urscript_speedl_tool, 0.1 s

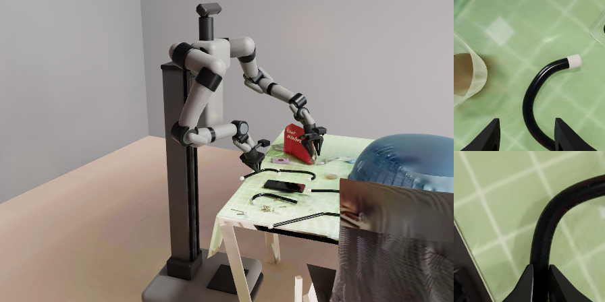R 139 776 1873, 32 89 31, 69 0 -72, 10. L 397 705 1892, 16 87 -46, -95 1 -31, 34. Base. Camera 813, 0 34 94, 100 0 0

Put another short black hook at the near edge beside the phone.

speedl(in_tool([-0.040, -0.015, 0.037, 0.02, -0.06, -0.04]), a=5) # right
rq_move(255) # right
speedl(in_tool([0.000, 0.000, 0.000, 0.00, 0.00, 0.00]), a=5) # left
rq_move(153) # left
set_base([0.000, 0.000, 0.00])
